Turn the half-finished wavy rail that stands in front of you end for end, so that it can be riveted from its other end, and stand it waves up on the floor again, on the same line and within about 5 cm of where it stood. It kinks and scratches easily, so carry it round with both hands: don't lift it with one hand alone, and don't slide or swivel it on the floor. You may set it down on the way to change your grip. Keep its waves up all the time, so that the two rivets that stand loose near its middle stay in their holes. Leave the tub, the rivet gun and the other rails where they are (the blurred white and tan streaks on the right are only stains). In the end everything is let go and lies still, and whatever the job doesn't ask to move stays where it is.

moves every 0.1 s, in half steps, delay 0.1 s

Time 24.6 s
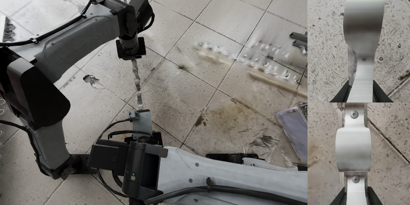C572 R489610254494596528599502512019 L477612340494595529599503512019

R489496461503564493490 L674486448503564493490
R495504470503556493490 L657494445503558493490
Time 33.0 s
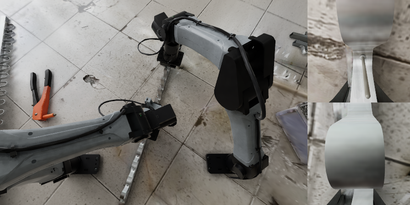C572 R515630340504599511595500468023 L490631266504600508595499468019

R500426500 L498426500
R502400500 L500402502
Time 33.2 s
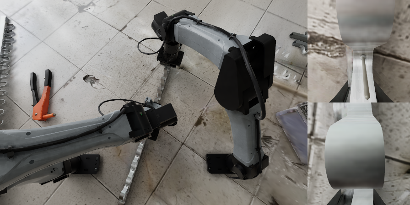C572 R515628340504599511595500468023 L490629266503600508595500469019

R518398501500504500490 L505398507502506498490
R537406502500508500490 L512406510500512498490
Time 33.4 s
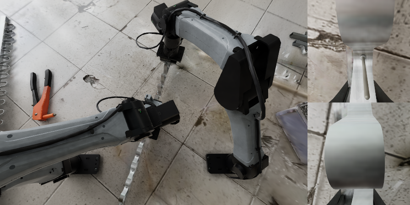C572 R515621341504599511595500469023 L490622267503600509595500470019

R579434509500516500490 L531430529500522498490
R615450519500524498490 L551448548500530498490
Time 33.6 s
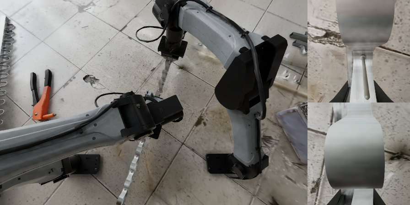C572 R517616341503599510595500468023 L491616267502600507595500468019

R654458535504534497490 L566470576504540497490
R673462542506540497490 L571480596508548497490
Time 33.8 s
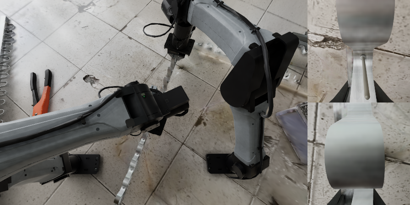C572 R525615343503600507592500462023 L494613271502600505593500463019

R673466538508550497490 L556484614507556495490
R664466535508556497490 L540482627507564495490
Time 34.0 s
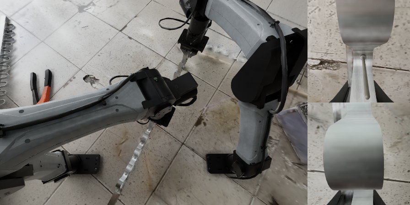C572 R539615346504600506587499451023 L500613278503600505588499452019

R621466520508562497490 L492482635508570497490
R582464506507566495490 L456480637507574495490
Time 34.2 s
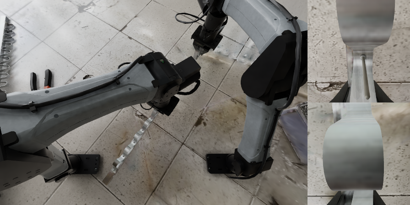C572 R552615349505600506578499438023 L503613288504600504579499439019

R528466487505566495490 L414480628505574495490
R495470470503566495490 L393482622503572495490
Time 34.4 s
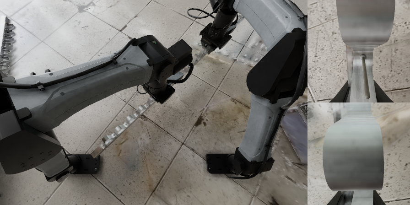C572 R558614350506600506566500425023 L499613299505600504567500426019

R469472459503566493490 L382486615503572495490
R449472448501566494490 L377486610503572495490
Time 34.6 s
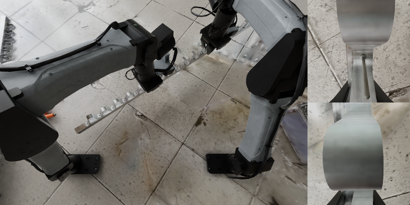C572 R556614349507600505553500415023 L489613308505600503554500416019

R435466442503566491490 L377484612505570493490
R429460441503566491490 L382484615507572493490
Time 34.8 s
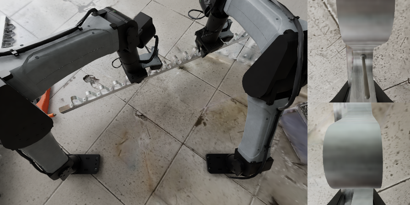C572 R550616346507600502539499408023 L477613316505600500540498408019

R433466440503562491490 L398494606507566493490
R437472442500556490490 L417502595507562491490
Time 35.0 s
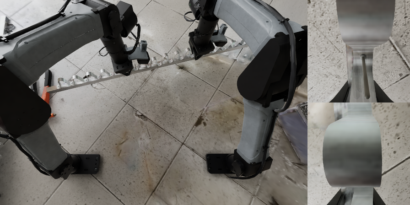C572 R542616343507600502525500403023 L466612325504600499525498403019

R461490452500542490490 L450522567507546491490
R479506461498530490490 L477536546505534491490
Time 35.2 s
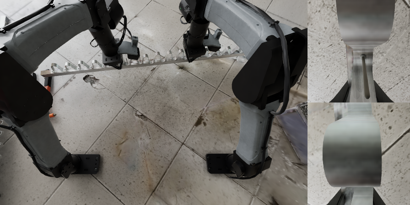C572 R536616340509600501512500401023 L458613332505600499513498401019

R497526470499518492490 L498550527505522493490
R511536482501512494490 L512560520507514493490
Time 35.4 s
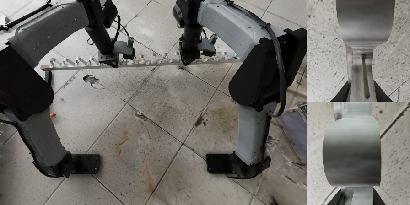C572 R533619337509600499506498400023 L454616334505600497506496400019

R512536490503506493490 L515560518509510492490
R513528496505506495490 L516552522511508492490
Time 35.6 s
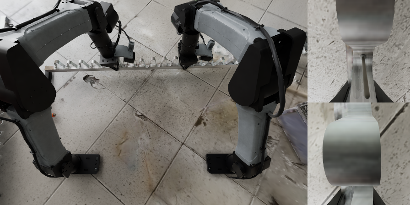C572 R533625336510599497504497400023 L454622334505600495505495400019

R512516500505504495490 L516542526513508492490
R510516500505504495490 L514538524513508494490
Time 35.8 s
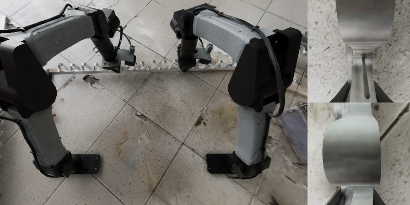C572 R533628336511599498503497400023 L454626334506600496504495400019

R506518497 L511532518510506496490
R503520495 L509530517508506497490
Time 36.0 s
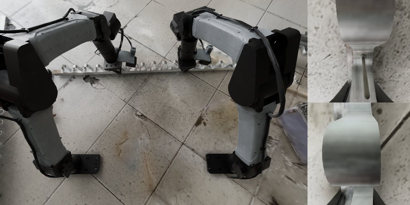C572 R534630336513599499503499400023 L455629335508600497504497400019

R501520494 L506524513506506499490
R501524494 L506528511506506499490
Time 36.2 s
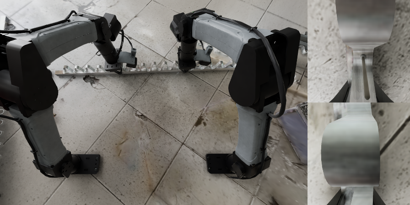C572 R534630336513599500502500400023 L455630335508600498503497400019

R501512494498500500540 L506516509504506499540
R503502493496500501540 L506504509504506499540
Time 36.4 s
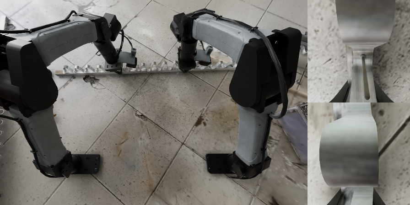C572 R534631336513599501502501400030 L455631335508600498503498400026

R501488494496500501540 L507492507504504497540
R501474496498500500517 L509478503501502496521
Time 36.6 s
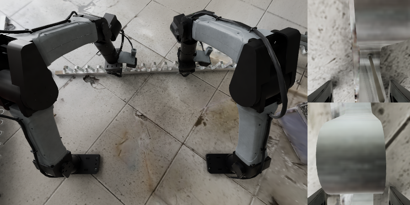C572 R534631336512599500502500400065 L455631336507600500502500400061

R501438496498498498508 L509442503501500496512
R503406495 L509408505
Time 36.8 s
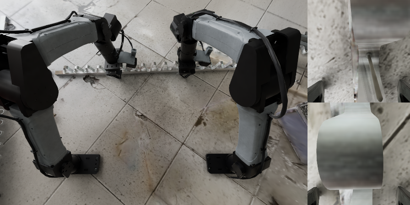C572 R534630336512599500502500400077 L455630336507600499502499400076

R505372493499476496500 L507372505503478493500
R509358482497456494500 L502354498503458491500
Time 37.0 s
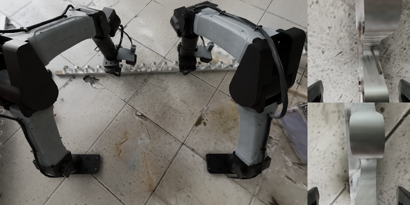C572 R533624338511599502503501400077 L455625338507600500502500400077

R516364473496416490500 L494358487500418490500
R518368473498386486500 L489366484502388488500
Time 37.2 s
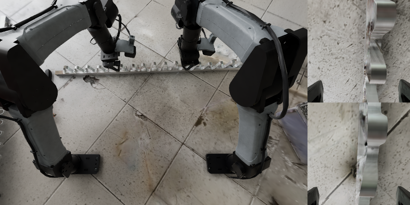C572 R533616338511599503514501401077 L456615339508600502512501401077

R518392475504360485500 L483398483504360485500
R513412484508344487500 L480426489506344485500
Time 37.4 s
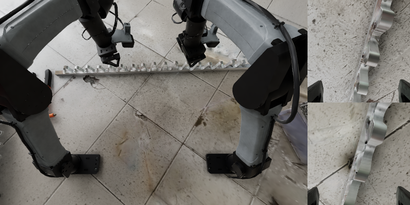C572 R534609337511599505539500408077 L455606338508599505537502407077

R511436490512334488500 L477452496510334484500
R505452503517332491500 L478468504514330486500
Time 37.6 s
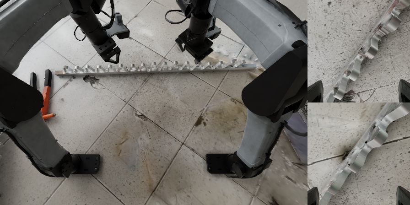C572 R535604334510599508570499429077 L453602335507599509568501426077

R498464512519330495500 L480478512518328489500
R491466520522328500500 L481476517523326492500
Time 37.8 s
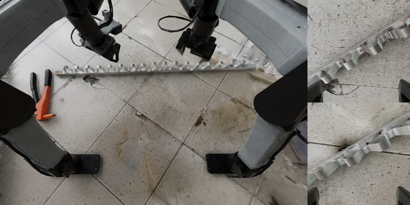C572 R535602333507599512593498463077 L450601334504599511591501459077

R490470522523328506500 L483480517526326496500
R488470522524328510500 L484484513524326500500
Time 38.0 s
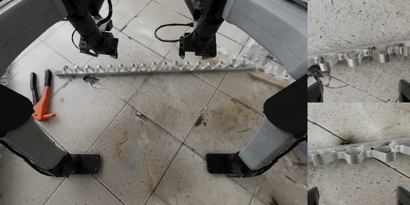C572 R536603333501599514600499502077 L449601334497599515600503499077

R483478519522328512500 L479494510523326502500
R480486515521326515500 L475504508521324507500
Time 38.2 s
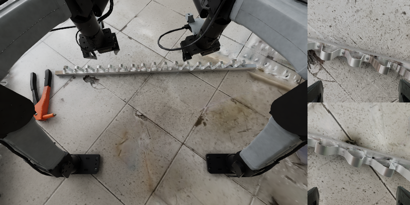C572 R537603334492599515591501541077 L448600335490598518592502539077

R477506508517328515500 L470534503514326510500
R477528506513328516500 L470554493508328513500
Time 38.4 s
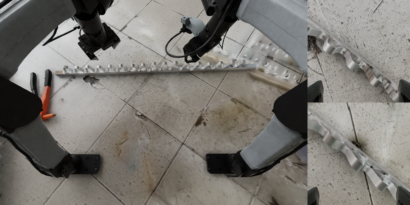C572 R536603336483598513568502573077 L447600337482597517569500573077

R478536502509362515500 L475554486506362511500
R483532493504394513500 L479542483504396512500
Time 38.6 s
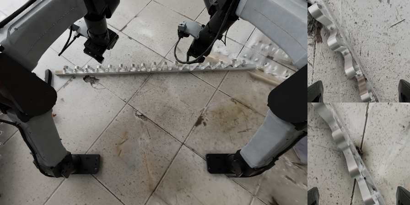C572 R536606337477597507535502594077 L446606337475596509536501593077

R484508489504434512500 L483516485503434508500
R487488494506460511500 L488500492505462505500
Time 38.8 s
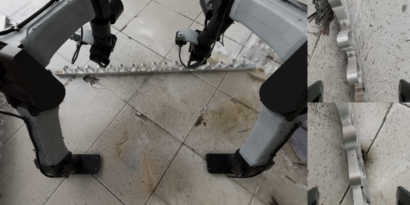C572 R535611337475597500511503599077 L445609336472596503512501599077

R489480496504480510500 L493496493503480504500
R491482497502488510500 L493498493501488504500
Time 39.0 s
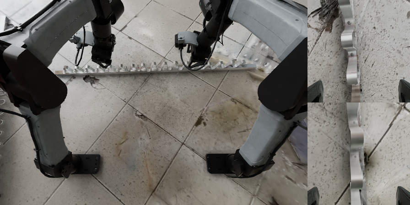C572 R534611337473596499502502600077 L445610336471596502504499600077

R491482497501494508500 L495498493499492504500
R493484497499496508500 L495498493499494504500
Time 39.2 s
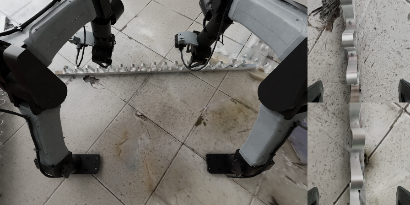C572 R534611337473596499499501600077 L445610336471596502501499600077

R496486499499498506500 L495498495
R498490498
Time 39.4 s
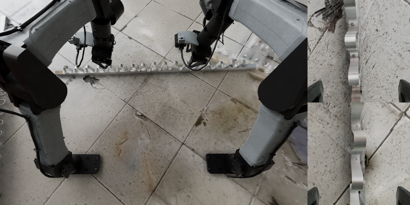C572 R534610336471596498498501600077 L444609335470595501500499600077

R498494498
hold
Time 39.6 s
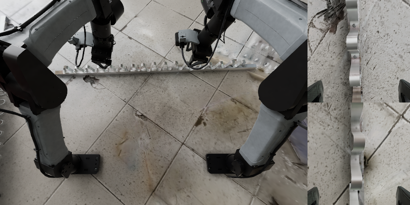C572 R534609337470595498497501600077 L444609335469595500499499600077

hold
hold
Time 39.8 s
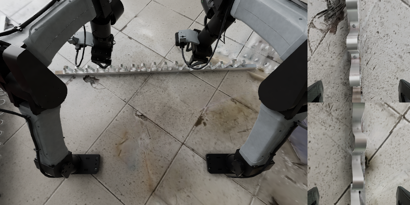C572 R533609336470595498497501600077 L444609335469595500499499600077

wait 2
R498516502 L500518498
R498530502 L499532496
R496562503502498500500 L498562490500498500500
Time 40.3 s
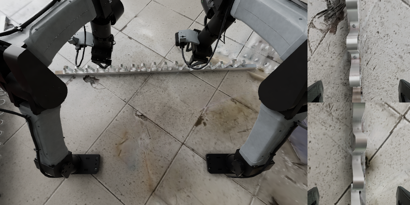C572 R533609336469595498497501600077 L444610335469595500499500600077

R496590501500496500500 L499580492502496498500
R496596503502496500493 L502578502508496497493
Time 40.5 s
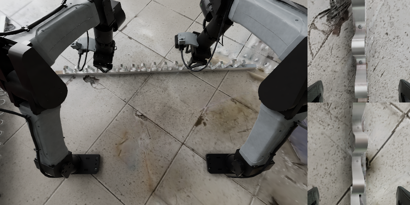C572 R534613336470595497497502600077 L443617332467594496499504600077

R494592511504496499493 L506566513513496494493
R494576513506498501486 L509548519515498493486
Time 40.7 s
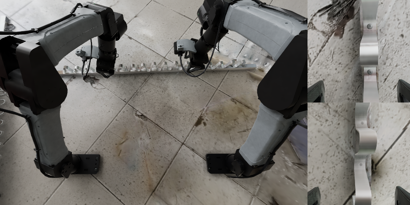C572 R534620335470595496497503600073 L442624331467594494498506600073

R496562513506498501486 L507538517513498494486
R497542509504498501486 L509524515511498494486
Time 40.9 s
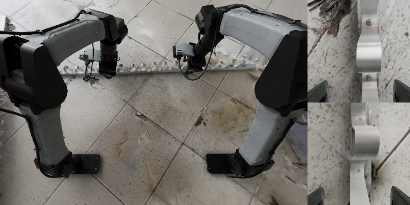C572 R534625336470595496497503600063 L442628332467594496498504600063

R497530507504498499486 L506516511508498497487
R498524502502498500491 L505510507506500497491
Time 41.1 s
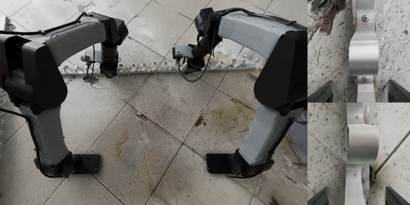C572 R533627336470595498497501600052 L443629333468595498497501600052

R500522498 L503508504
R501522496 L502506500
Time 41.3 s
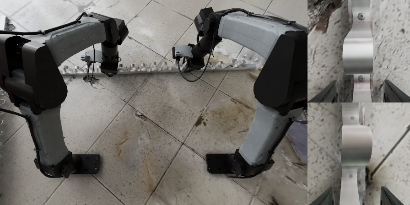C572 R533627337469595499497500600047 L443630333469595499497500600047

R499520494 L500506498
R501522492 L499506496
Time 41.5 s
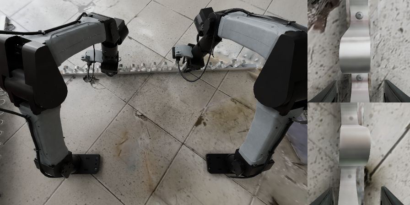C572 R533628337469595499496500600047 L443630333469595499497500600047

R501518494
R499512496
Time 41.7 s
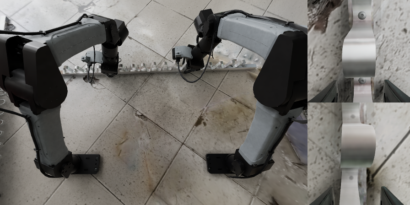C572 R533629337469595498496501600046 L443631333469595499497500600047

L502496502
L502496502
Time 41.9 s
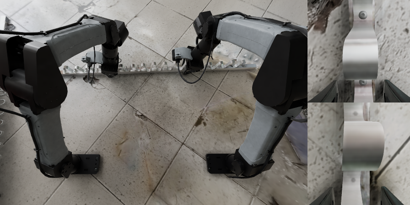C572 R533630336470595498496501600046 L443631333469595499497500600047

L502494500
L502494500
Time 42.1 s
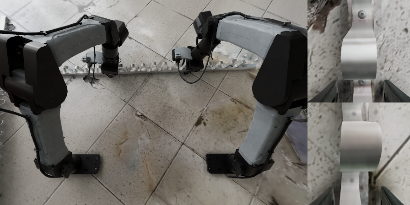C572 R533630337469595498496501600046 L443631333469595499497500600047

L502494500
L502494500
R500498500500500500493 L500494500500500498493
R502498500500500500493 L500494500500500498493
R502498500500500500486 L502494500500500498486
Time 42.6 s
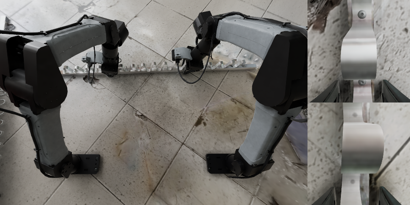C572 R533630337469595498496501600042 L443631333469595499497500600042

R502498500500500500486 L502496500500500500486
R502498500500500500486 L502496500500500500486
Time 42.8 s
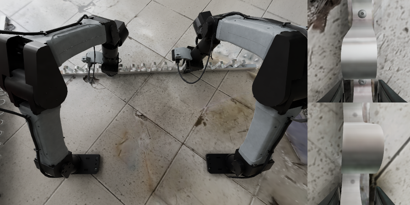C572 R533630337469595498496501600032 L443631333469595499497500600032

R502498500500500500486 L500496500500500500486
R500498500500500500486 L500496500500500500486
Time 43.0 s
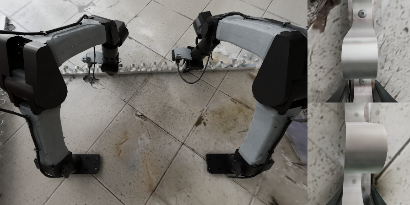C572 R533630336470595498496501600024 L443631333469595499497500600022

R500498502500500500486 L500496498500500500488
R500498502502500500493 L500496500500500500493
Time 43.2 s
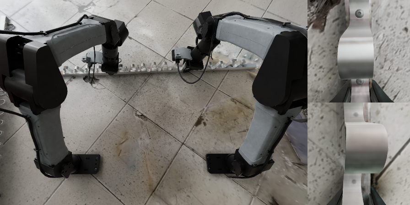C572 R533630336470595497496501600023 L443631333469595499497500600019

R500498502502500500493 L500496500500500500493
R500478502502500500493 L500474500500500500493
